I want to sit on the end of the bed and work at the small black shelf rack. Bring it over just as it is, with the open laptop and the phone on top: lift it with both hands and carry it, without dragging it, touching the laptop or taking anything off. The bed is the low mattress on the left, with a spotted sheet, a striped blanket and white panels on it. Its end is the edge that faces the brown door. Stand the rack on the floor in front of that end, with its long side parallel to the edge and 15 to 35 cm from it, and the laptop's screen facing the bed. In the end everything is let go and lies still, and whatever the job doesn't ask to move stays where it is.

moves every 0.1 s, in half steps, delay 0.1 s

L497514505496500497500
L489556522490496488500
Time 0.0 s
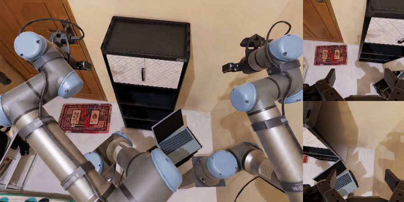C559 R598650383500588548600499502087 L420647380500587550600500500088

L481618545479492473500
L482684560467488461500
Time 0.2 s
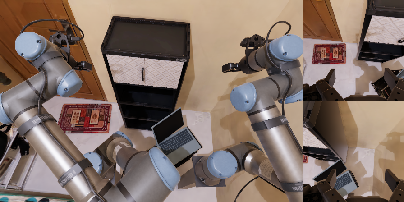C559 R598650383500588548600499502087 L419656383505589546600494502088

L497736556457486453500
L523774539447484449500
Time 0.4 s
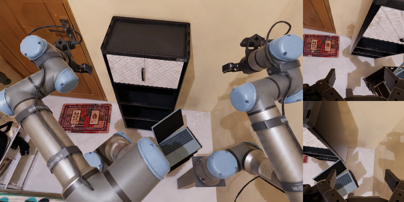C559 R598650383500588548600499502087 L418675389516592535598480508088

L551792512439482449500
L577792481434482452500
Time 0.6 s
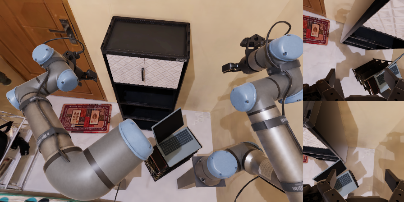C559 R598650383500588548600499502087 L421701391530593519592466518088

L597774446433484460500
L606740421435486467500
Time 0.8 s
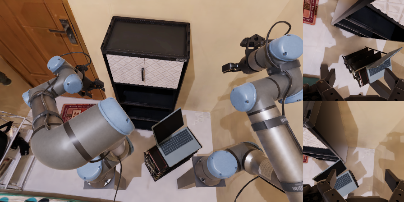C559 R598650383500588548600499502087 L429727387542591501586459531088

L602692410444488474500
L584640417455490481500
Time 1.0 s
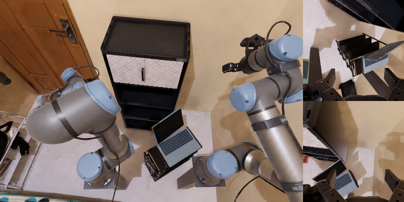C559 R598650383500588548600499502087 L439746379551585486581459542088

L557584442472494488500
L526536473487498495500
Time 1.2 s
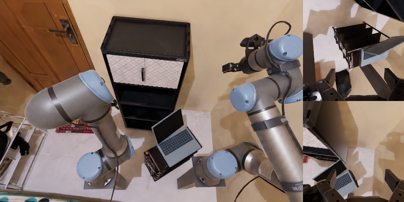C559 R598650383500588548600499502087 L445756373555581478578460549088

L507508493
hold
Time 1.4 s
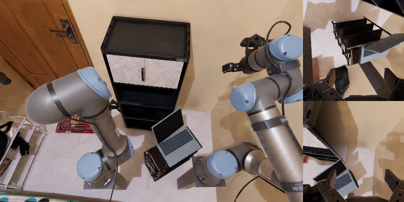C559 R598650383500588548600499502087 L446757372555580477578461549088

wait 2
L500506502498500500500
L503524505494496499500
L507550507488494498500
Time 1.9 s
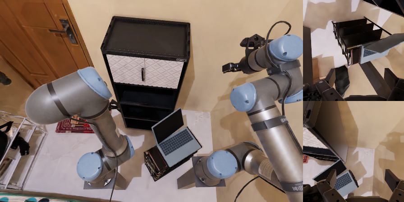C559 R598650383500588548600499502087 L446758372555580476578461550088

L513578507482490496500
L520602504476488495500
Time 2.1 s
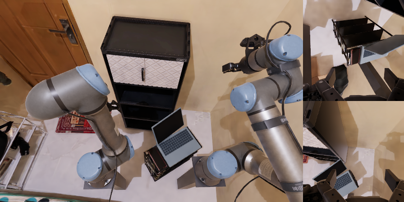C559 R598650383500588548600499502087 L447764373557578474576463554088

L529622498471484494500
L539640489469484494500
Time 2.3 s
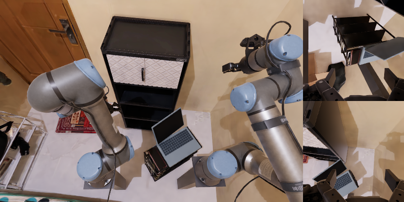C559 R598650383500588548600499502087 L450777372560574469572468562088

L548652475464484495500
L555660460464484497500
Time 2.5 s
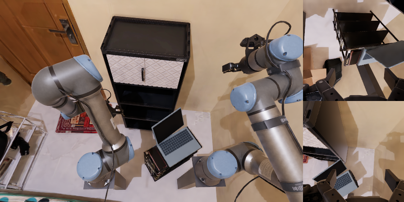C559 R598650383500588548600499502087 L453788371562571466569472567088

L560660445462484498500
L564654433464484499500
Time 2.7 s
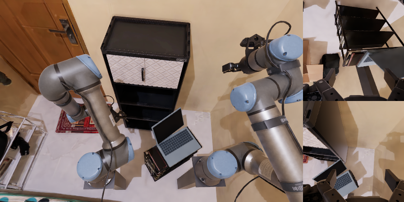C559 R598650383500588548600499502087 L458802367564566461565480573088

L564640423465486499500
L563622421469488500500
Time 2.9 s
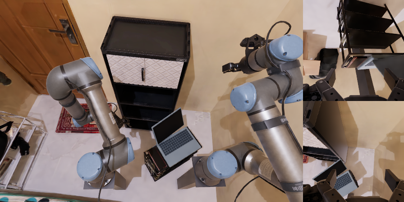C559 R598650383500588548600499502087 L464815360566561457562489578088

L553600427473492501500
L542576441480494500500
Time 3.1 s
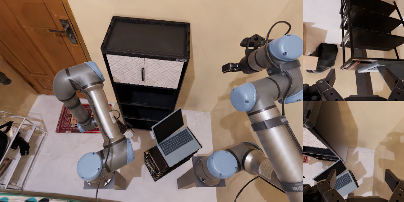C559 R598650383500588548600499502087 L469825353567557453559496580088

L526546460488496500500
L514520480
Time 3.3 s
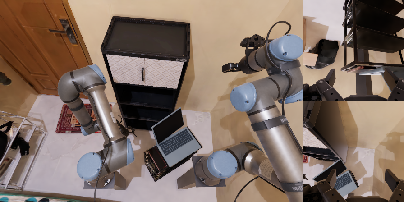C559 R598650383500588548600499502087 L472830349568555452558500581088

L505506495
hold
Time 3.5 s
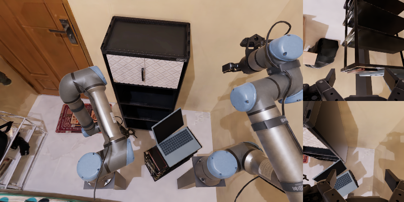C559 R598650383500588548600499502087 L472831348568555452558500581088

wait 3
R499508504498500500500
R497530516488502500500
R496564530476504499500
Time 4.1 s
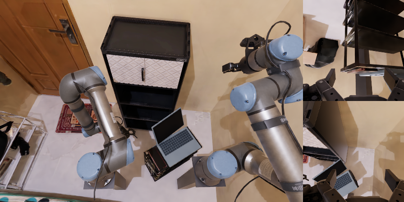C559 R598651383500589546600499502087 L473831348568555452558500582088

R498600542462508498500
R500632549453510499500
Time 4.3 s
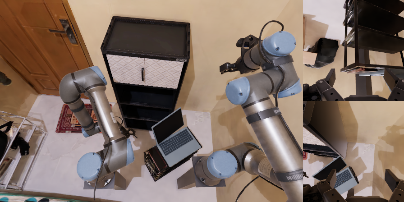C559 R597660387501593536600499500087 L473831348568555452558500582088

R505660548445512499500
R512682541438514502500
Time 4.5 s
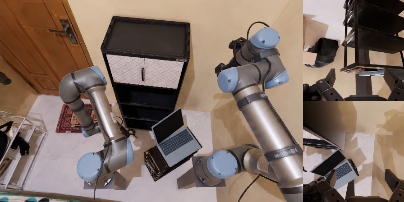C559 R597673391503598520600498496087 L473831348568555452558500582088

R519696528434518505500
R526704513431520509500
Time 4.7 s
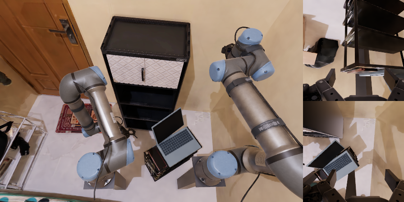C559 R599691394502600499600498492087 L473831348568555452558500582088

R527704495433522511500
R529696479434524511500
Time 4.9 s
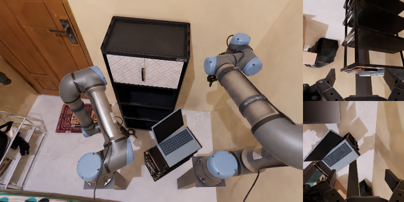C559 R602714394497596473599499484087 L473831348568555452558500582088

R527680467440524513500
R524658460447522512500
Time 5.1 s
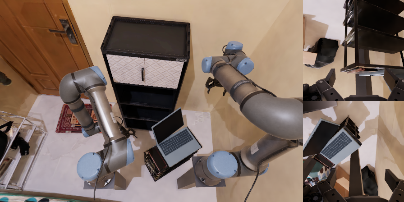C559 R604730391491589456597499476087 L473831348568555452558500582088

R520630459455520511500
R513598466466516507500
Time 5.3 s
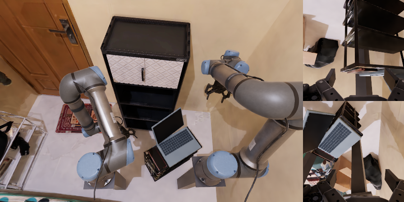C559 R606739388486584447596498472087 L473831348568555452558500582088

R509560477479510504500
R502526490491504502500
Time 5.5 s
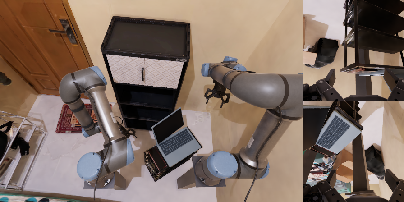C559 R607746385482579441595498468087 L473831348568555452558500582088

R500506498
hold
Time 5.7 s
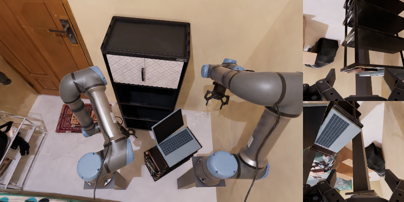C559 R607747385482578440595498468087 L473831348568555452558500582088

hold
hold
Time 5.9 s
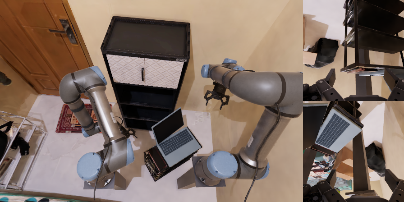C559 R607747385481578440595498468087 L473831348568555452558500582088

R502508502
R502528511496502501500
R502560519491506504500
R503596525486510507500
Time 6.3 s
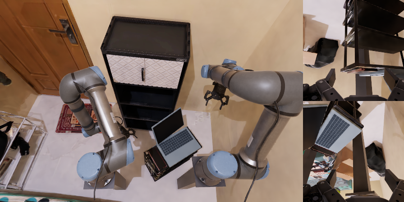C559 R607751386480577439594498467087 L473831348568555452558500582088

R504628523484514511500
R505656517479514512500
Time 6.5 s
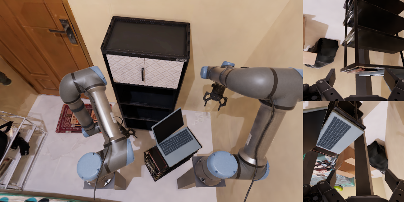C559 R607762389476573436593499463087 L473831348568555452558500582088

R505680507477516514500
R505700493477518514500
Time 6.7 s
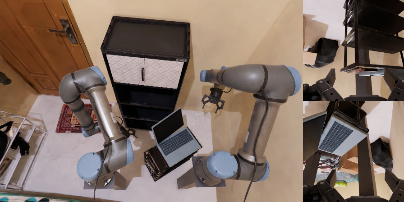C559 R608777390470567432591500459087 L473831348568555452558500582088

R505712476477520514500
R500714457477520514500
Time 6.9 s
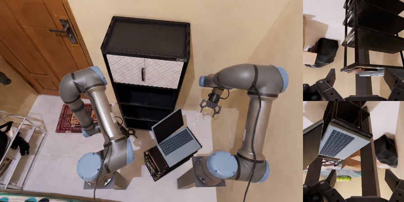C559 R608801387461559430588501452087 L473831348568555452558500582088

R498708440477520514500
R494694427479518512500
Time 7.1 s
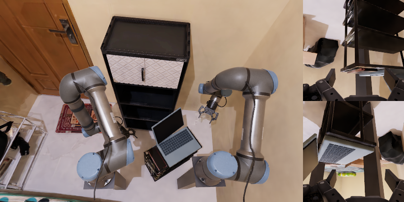C559 R608815383455554428585501448087 L473831348568555452558500582088

R491672423482516511500
R488642426484514509500
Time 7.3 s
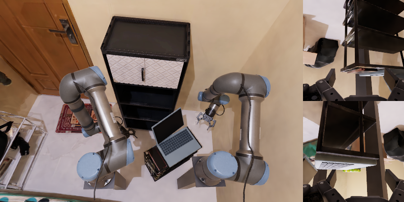C559 R607831377450548428582500443087 L473831348568555452558500582088

R490608439488512508500
R492566460493508505500
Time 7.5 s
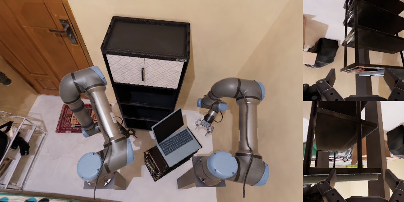C559 R606844370445543428579500439087 L473831348568555452558500582088

R496530481
R499506496
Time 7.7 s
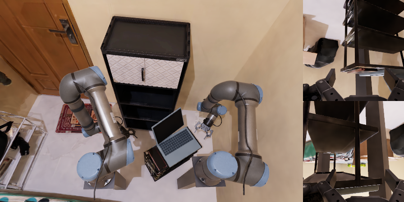C559 R606846368444542428579500439087 L473831348568555452558500582088

hold
hold
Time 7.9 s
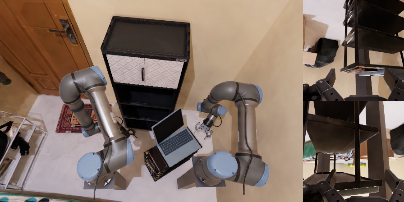C559 R606846368444542428579500439087 L473831348568555452558500582088

hold
R496502497500500500461 L507506493500500500461
R491506492500500500461 L517512487500500500461
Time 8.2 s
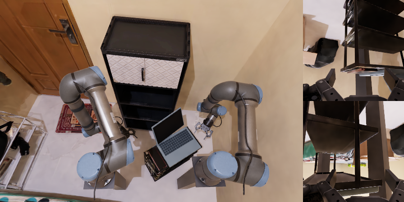C559 R606846368444542428579500439086 L473831348568555452558500582087

R488508489500500500463 L524516482500500500462
R488508487498500500479 L524516482500500500477
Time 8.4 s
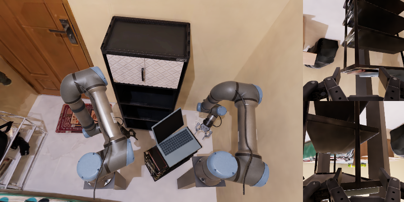C559 R605847368444542429579500439054 L475833347568555452558500582057

R492504490498498500494 L519512486500500502492
R490504490 L519514486
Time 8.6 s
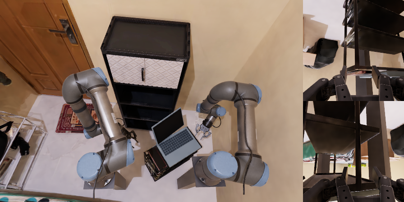C559 R604847367444542428579500439048 L477834345568555452558500581049

R490506490 L522514484
R488508487 L524518482
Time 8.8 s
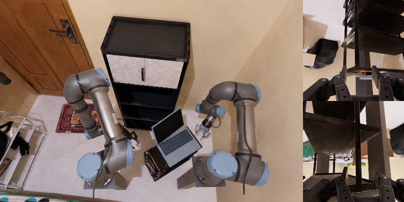C559 R603847366445542428579500439048 L478835344568556452558500581049

R490508488 L524516482
R490504488 L519512486
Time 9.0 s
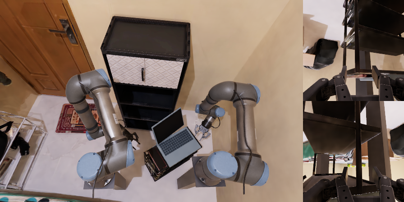C559 R603848365445542428579500439048 L481837343568556452558500581049

R492504490 L519514486
R490506488 L520514484
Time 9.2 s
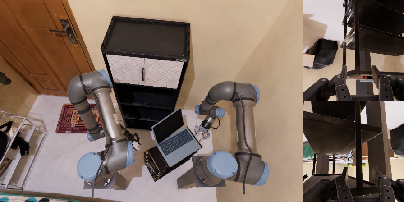C559 R602849364445542428579500439048 L483838341568556452558500581049

R490508488 L524518480502500500500
R489506485 L524518484
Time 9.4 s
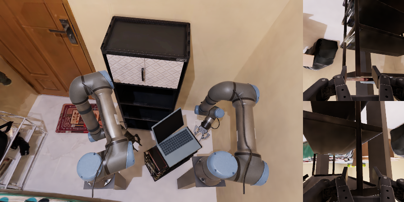C559 R601849363445542428579500439048 L484840340568556452558500581049

R492504490 L519514486
R492504490 L517512487
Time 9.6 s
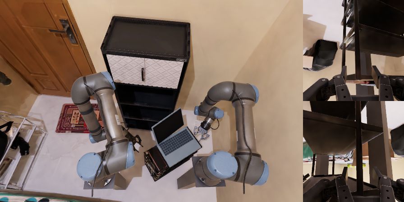C559 R600850362445542428579500439048 L486841338568556452558500581049

R492506490 L517512487
R492506488 L519514486
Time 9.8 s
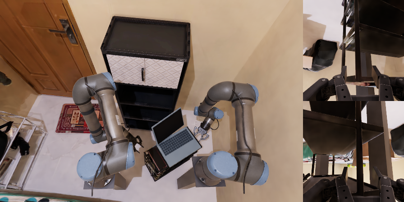C559 R600850362445542428579500439048 L488842337568556452558500581049

R492506490 L516514489
R494504491 L514512491
